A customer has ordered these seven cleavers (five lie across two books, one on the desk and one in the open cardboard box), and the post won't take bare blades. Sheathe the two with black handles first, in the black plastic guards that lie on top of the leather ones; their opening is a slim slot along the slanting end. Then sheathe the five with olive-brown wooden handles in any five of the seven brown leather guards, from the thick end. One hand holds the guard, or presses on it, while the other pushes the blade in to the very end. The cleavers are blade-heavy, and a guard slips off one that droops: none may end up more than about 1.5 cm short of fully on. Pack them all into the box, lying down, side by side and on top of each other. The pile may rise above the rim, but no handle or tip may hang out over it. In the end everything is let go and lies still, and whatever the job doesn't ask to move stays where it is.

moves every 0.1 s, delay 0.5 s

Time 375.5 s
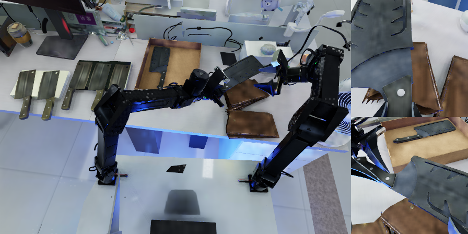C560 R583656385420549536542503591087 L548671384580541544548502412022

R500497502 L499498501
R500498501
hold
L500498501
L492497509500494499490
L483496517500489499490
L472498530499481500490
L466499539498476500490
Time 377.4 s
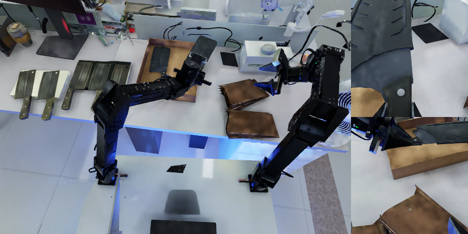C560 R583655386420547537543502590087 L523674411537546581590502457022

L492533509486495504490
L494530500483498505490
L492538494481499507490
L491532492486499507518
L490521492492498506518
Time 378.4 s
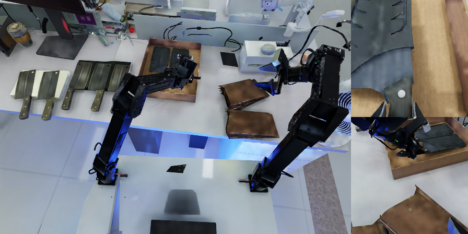C560 R583655386420547537543502590087 L511699428509566574599503486024

L491507489493499505500
L490497487492499506500
L490482487493499505500
L491471490495499504500
L493484492496499504500
L494502493495500505500
L493515492494499505500
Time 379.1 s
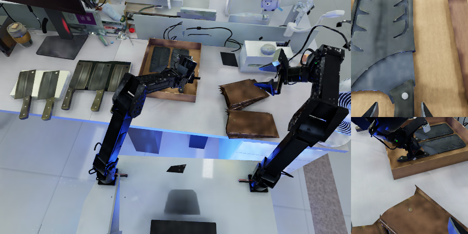C560 R583655386420547537543502590087 L510700427508567573599504486038

L493516492494499505500
L493516492494499505500
L493516492494499505500
L493516492495499505500
L493516492495499505500
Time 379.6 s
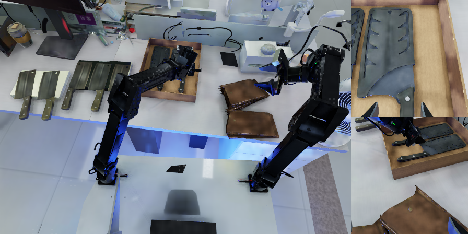C560 R583655386420547537543502590087 L510686427509567574599503486038

L493516493495499505500
L493515493495499505500
L493515493495499505500
L493515493495499505500
L493515493495499505500
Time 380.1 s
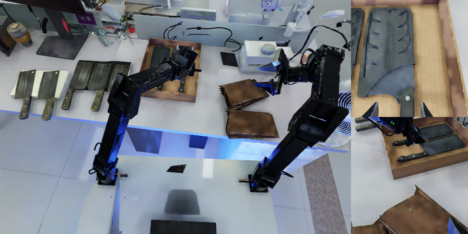C560 R583655386420547537543502590087 L510686427508567573599503485038

L493515493495499505500
L494513494495499504500
L496509496497499502500
L497504498
L498502499
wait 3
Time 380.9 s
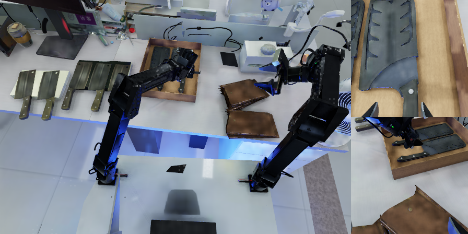C560 R583655386420547537543502590087 L508689425506570571599506485038

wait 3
R500509506497500501500 L500486499
R500518511494500503500 L500474498
R504534518490500505500 L480472490503500499513
R508543521487500506500 L461478481505500499513
R507538518489499504500 L449490480506500498507
R504528513492499503500 L446498481508501497500
R501514506496499501500 L447502480508502497500
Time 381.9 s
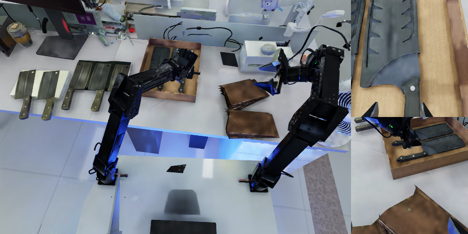C560 R583656387419547536543504590087 L508688425505571570599507486038

R500507501 L449500480509502497500
R500502499 L449499481509502497500
R500502499 L448499481509502497500
R500503499 L448500480509502498500
R499503499 L448500479509502498500
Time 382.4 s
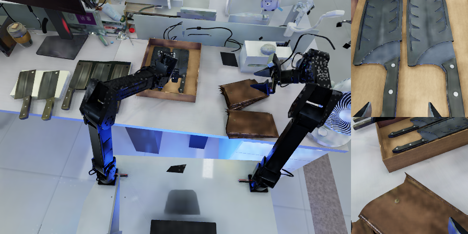C560 R586672395416546529541520589087 L486683414505566575599506488051

R499503499 L448501479509503498500
R500503499 L448501479509503498500
R500503499 L452503480508504498500
R500503499 L455504481508504499500
R499503499 L476512489506504500500
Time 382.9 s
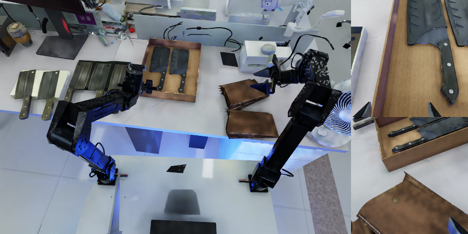C560 R586672395416546529541520589087 L458685401506556583599503490051

R499503499 L495520497504504500500
R500502499 L503513501502504500500
R500502499 L502501502502503500500
R499503499 L503496503502503500500
R499503499 L503498502
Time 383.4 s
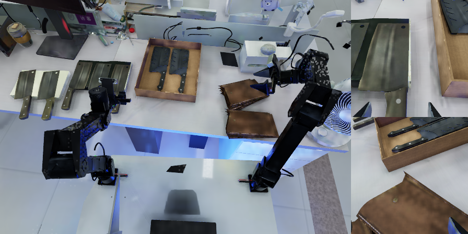C560 R586672395416546529541520589087 L432689390506546588600501492051

R500503499 L503499502
R500503499 L502499501
R500503499 L502499501
R500503499 L503499501
R500503499 L503499501
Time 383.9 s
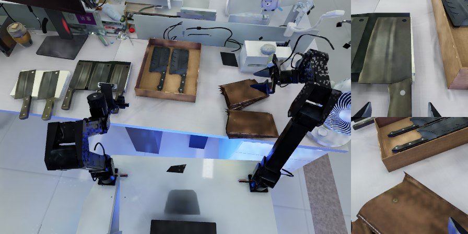C560 R586672395416546529541520589087 L431694390508545589599501490051

R499502499 L503499501
R500501499 L503499501
R500501499 L503499501
L503499501
L502499501
hold
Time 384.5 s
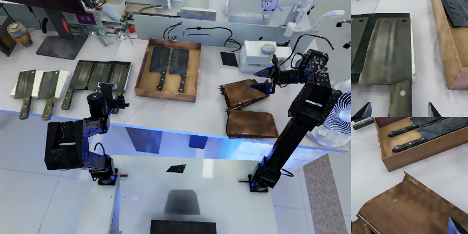C560 R586673395416546528541521589087 L431694390509544589599501490051

hold
hold
L500509503
L499518504
L498524504
L498524504
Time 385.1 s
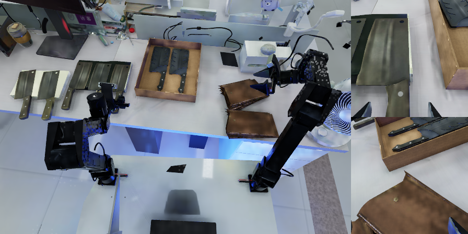C560 R586673395416546528541521589087 L431694390510544589599501488051

L498520504
L499517504
L499509502
hold
L500499499501501500460
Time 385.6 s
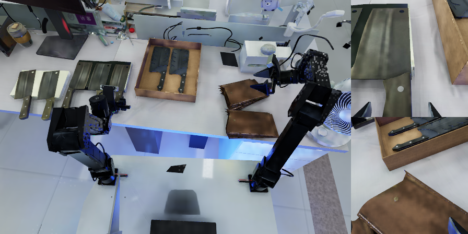C560 R586673395416546528541521589087 L431700391510545589599501488051

L500501498500501499460
L500502498499501499464
L500502498499500500470
L501503498499500500470
L501503498499500500470
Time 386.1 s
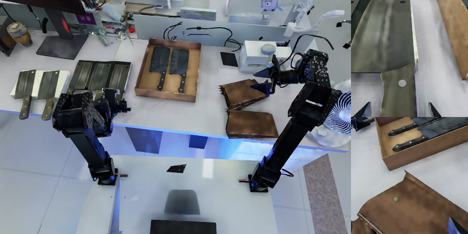C560 R586673395416546528541521589087 L430707393510543590599501488044

L500480503503500500490
L500457507506500501490
L500434509510500501490
L500422509512500501490
L500437505509500500490
L499457501506500499490
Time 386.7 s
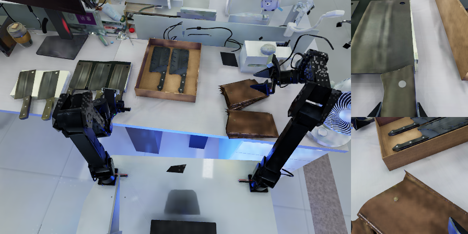C560 R586673395416546528541521589087 L430706393511543589599501487030

L499482499502500499490
L500492500
L500491503503500500490
L500487504505500501490
L500487504505500501490
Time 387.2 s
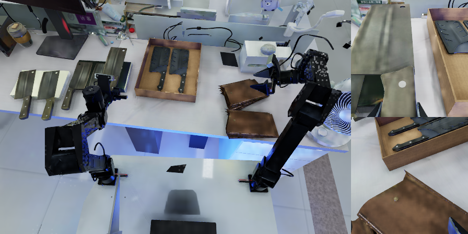C560 R586673395416546528541521589087 L430682395511535593599503487030

L500485505506500501490
L500485505506500501490
L499485505506500501490
L499485505506500501490
L499485505506500501490
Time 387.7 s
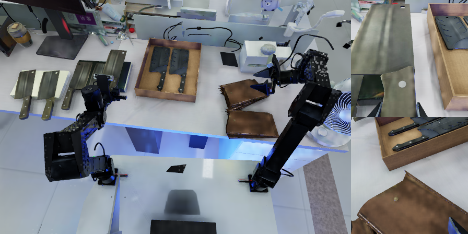C560 R586673395416546528541521589087 L430682393511538592599502487030

L499485505506500501490
L499485505506500501490
L500486504506500501490
L500489503504500500490
L500494502
L500497501
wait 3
L511503490496500500490
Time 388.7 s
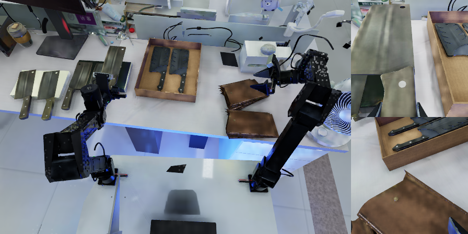C560 R586673395416546528541521589087 L430679394511534593599503487030

L521508480492499500490
L535503471491503501490
L541499466490506503490
L543497465491513505490
L541498467492518506490
L540499468493520506490
L540499467493521506490
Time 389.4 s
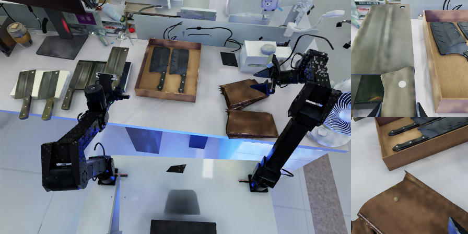C560 R586673395416546528541521589087 L436678390512537592599503486030

R497505499496500502500 L541498467493522506490
R494510498493501504500 L540498467493521506490
R489518496487501507500 L540499467493521506490
R487521496484501508500 L539499467493521506490
R486522496483501510500 L539498468493521506490
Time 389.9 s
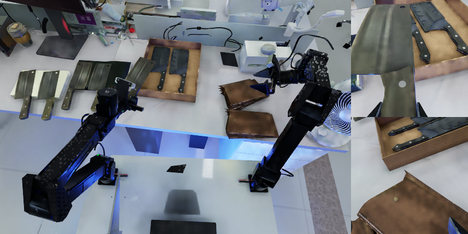C560 R586673395416546528541521589087 L456674375532548582592507460030

R486520496484501510500 L540496469494521505490
R489514497487501509500 L540495469494521504490
R491509498490501507500 L540494469495521504490
R495503500495502504500 L535502478496516503490
R498499501498502502500 L530510487498512502490
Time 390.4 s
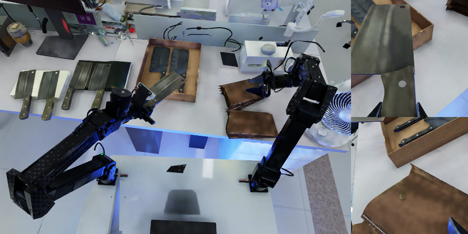C560 R582681393413545520539538584087 L475670362554558561571508430030

R499498502 L525512501499505502490
R499497502 L524507509
R499497501 L515502508
R499496501 L506499504
R500496502
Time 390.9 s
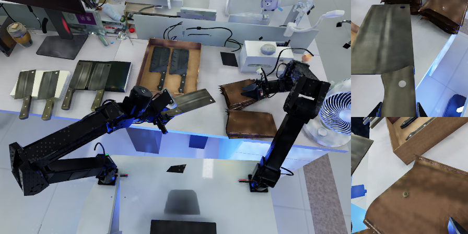C560 R578687391409540513535555576087 L494668351567564537545505411030

R500496502
R500496502
R499496501
R499496501
R500496502
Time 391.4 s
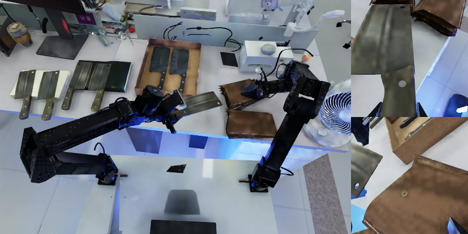C560 R578688390409540513535555576087 L501670353567565535542505409030

R500496502
R499496501
R499496501
R499496502
R500496502
R500496502
R499496502 L505501502499499499490
R499496501 L511502505497499498490
R500496502 L513502506497499498490
R500496502 L513501505497499497490
R499496501 L508500502498500498490
R499496501 L504499500
R499496501
R500496502
R499496502
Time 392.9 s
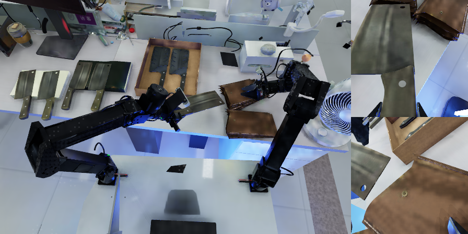C560 R578687391409540513535555576087 L504671355567565535544502410030

R499496501
R499496501
R499496502
R500496502
R500496502
R499496502
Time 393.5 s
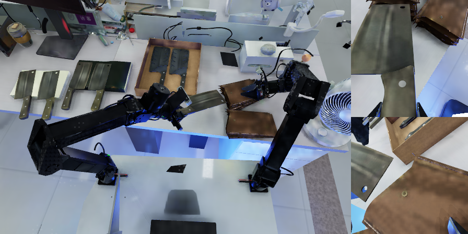C560 R578687391409540513535555576087 L506671356568565534544501410030

R499496501
R499496501
R509500508497503497500 L505503503
R518504514493505493500 L511505507
R525510518490507488500 L514505509
R528514518488508486500 L516503509
R519517513491506490500 L518502510
R509520506493504494500 L519503511
R503519499493501496500 L522505513
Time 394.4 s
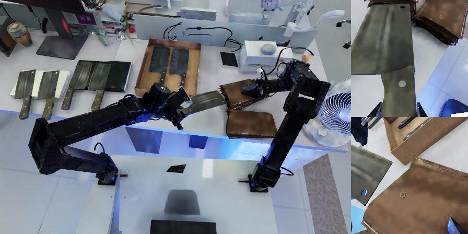C560 R578687391410541513536555575087 L506672356568565533544500410030

R501516495493500496500 L525506515
R501514494494499497500 L526507515
R502515493494499496500 L525507515
R502515492493499496500 L525507514
R501515492493499496500 L525507514
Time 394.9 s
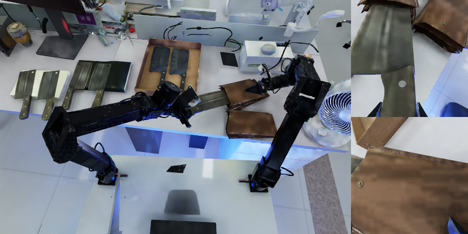C560 R588693398419557514552557563087 L515675361568566532543500410030

R501515492493498496500 L525506514
R502515492493498496500 L525506515
R501514492493498496500 L525507515
R501514492494498496500 L525507515
R501514492494498496500 L523509513500498501490
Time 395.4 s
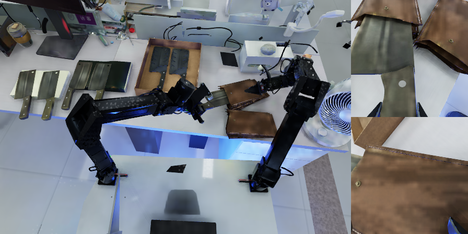C560 R588694398419557514552558562087 L528680367568566532543500410030

R501514492494498496500 L520512511499498503490
R501514492494498496500 L518511510
R501514492494498496500 L516511509
R501514492494498495500 L513510508
R501514492494498495500 L512509507
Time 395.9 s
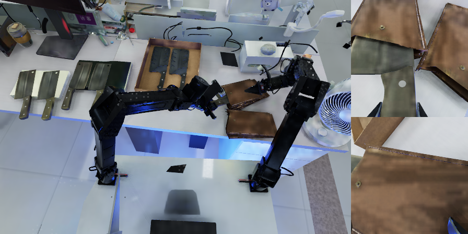C560 R588694398419557514552559562087 L541684374568565532543500410030

R502515492494498495500 L511508507
R502514492494498495500 L511508506
R501514492494498495500 L507504504501499500490
R501514491493498495500 L504499502501500499490
R502502497497499497500 L503499502
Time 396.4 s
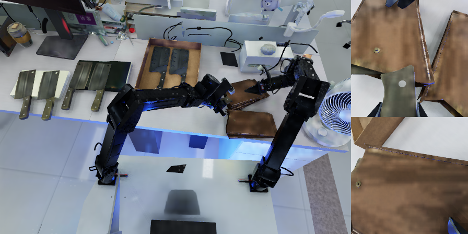C560 R588694398419557514552559562087 L551687379568566532543500410030

R503490502502500499500 L503499502
R506479503 L502499502
R508470504
R505479502
R502493499
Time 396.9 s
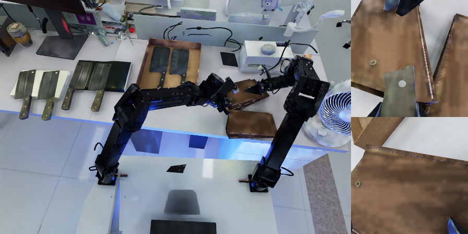C560 R588694398419557514552558562087 L554688381567566532543500410030

hold
hold
hold
hold
hold
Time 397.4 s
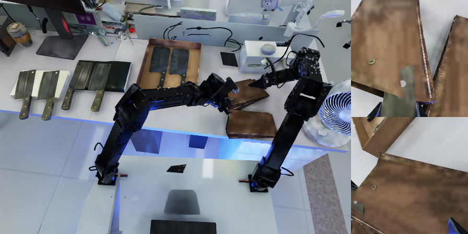C560 R590686399420558515553557563087 L555689382568566532543500410030

hold
R503486500506500497500 L503488502505500494490
R506473499513500494500 L507476504509500488490
R509458497519500490500 L507472505511501486490
R513453495520500488500 L508470505511501485490
R515454492519500488500 L507471505511501485490
R516456490519501488500 L505474504511501485490
R513465491515501490500 L494467509510497484490
R509473493511501492500 L484457514510494483490
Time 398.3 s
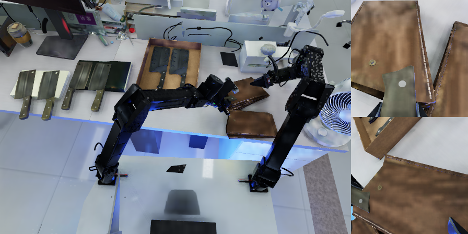C560 R591680399422559520555549568087 L556688382572560535544501410030

R505488497505500495500 L482455516509493485490
R502495499502500497500 L485459515508493487490
L493480507504497493490
L499498499500500499490
L501502496
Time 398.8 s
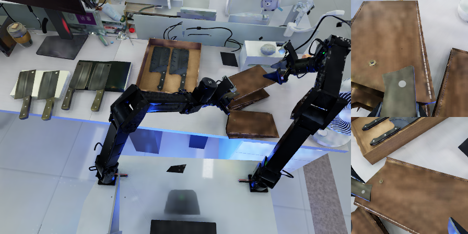C560 R598659396432562539562519576087 L556682384581541543545504411030

L501500497
L502497498
L502497499
L501497499
L501496499
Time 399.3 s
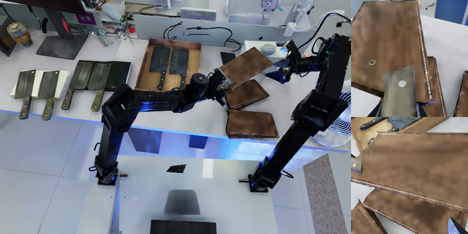C560 R599657396434563541562515577087 L551673389581529551552505415030

L501496499
L501496499
L501496499
L501496499
L501496499
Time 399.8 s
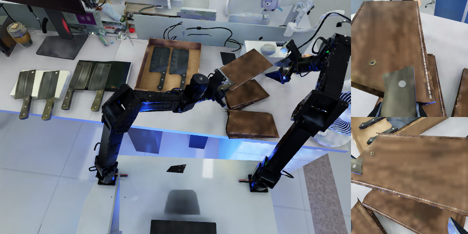C560 R599657396434563541562514577087 L551674388581530551552504415030

L501496499
L501496499
L501497499
L501497500
L500498500
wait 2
L487501507500496500490
L474505514499491501490
L456504525499484501490
L444500535499478500490
L438497540500475500490
L438497539500475500490
L438504534498476502490
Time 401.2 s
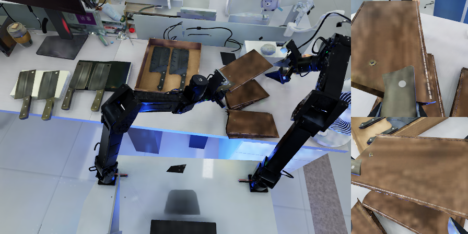C560 R599657396435563541562514577087 L549675388581530551552504415030

L437510531496476503490
L436511531496476504490
L435509532496476503490
L436511534498476502490
L439514534499476501490
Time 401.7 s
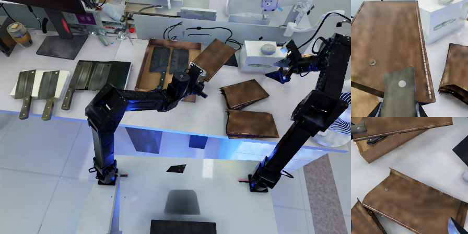C560 R599657396435563541562514577087 L524676401559533574577504436030

L447532528498480501490
L455549522496484502490
L469557515490490504490
L480555512486494504490
L488552503483497505490
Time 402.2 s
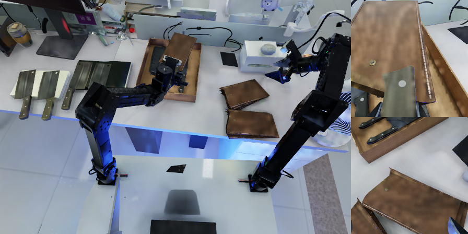C560 R599657396435563541562514577087 L496679415529537588594505467030

L492554494480499506490
L492539492485499506518
L492534488487499506518
L491529487489499506515
L491526488490499506500
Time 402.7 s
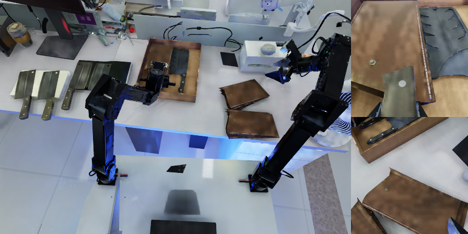C560 R599657396435563541562514577087 L481700423512548587599505484030

L491526488490499506500
L491526488490499505500
L491526488490499505500
L490518485489499506500
L489511481487499507500
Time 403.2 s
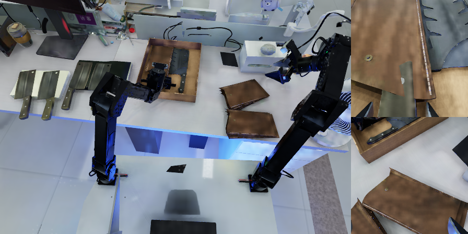C560 R599657396435563541562514577087 L482704424512554584599504484047

L489496483488499507500
L491485487490499506500
L492496489492499505500
L492512489492499505500
L491524489491499506500
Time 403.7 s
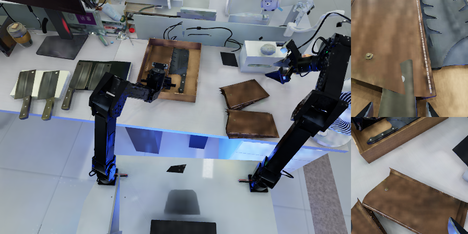C560 R599657396435563541562514577087 L481703423511556582598505483047

L491524489491499506500
L491524489491499506500
L491524489491499506500
L491524489491499506500
L491524489491499506500
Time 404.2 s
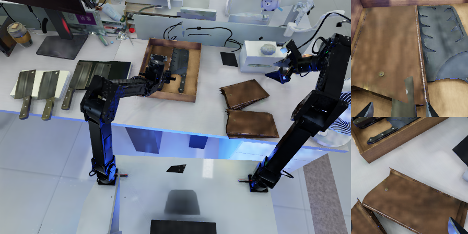C560 R599657396435563541562514577087 L481692423511555582598505483047

L493520490492499505500
L495514493495499503500
L497507496497499502500
L498505498
L498505498
L498504498
L498504499
L498504499
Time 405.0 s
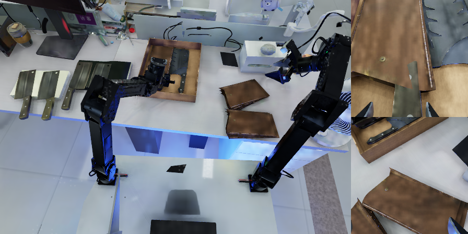C560 R599657396435563541562514577087 L480696421509561579598508483047

L499504498
L499504498
L498504499
L498504499
L499504498
L499504498
L498504498
R491503488499502503500 L499486499500499500500
R483505476498503506500 L499469499500499499500
R476508463497506510500 L488457494501500499500
R473513454497508514500 L477458487
R472516449497509515500 L459479482501500500500
R473516449497509515500 L447498480503499499500
R473515450497509515500 L442507480504499498500
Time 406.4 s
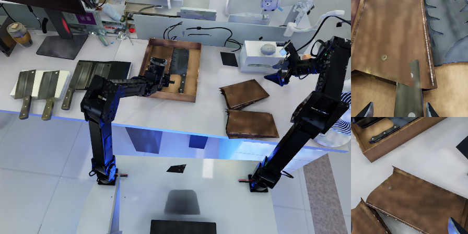C560 R597659392434563541563517576087 L479694421508561579598508484047

R473514451496508515500 L444503481505500498500
R481512462497507512500 L445502481506501498500
R488511471498505510500 L445504480505500498500
R495505486500502506500 L445506480504500498500
R498499496501500503500 L445505480504501498500
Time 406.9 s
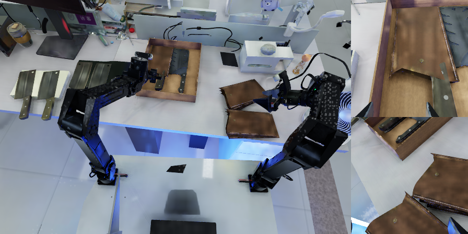C560 R583667366428553545567536565087 L462681414508557582599507486047

R499497501 L445505480504502498500
R500497502 L446505479504502498500
R500497502 L450508480504502498500
R500497502 L454510481504502498500
R500497502 L474518488502502499500
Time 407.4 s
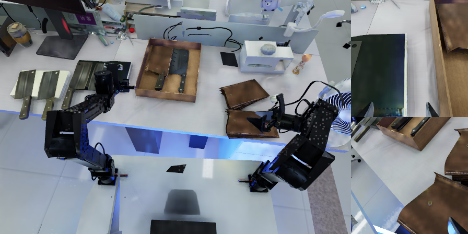C560 R576673350426546549567547557087 L433684403506550586599504491047

R500497502 L494525495501503499500
R499498501 L503517499500503499500
L502505500
hold
L502501499
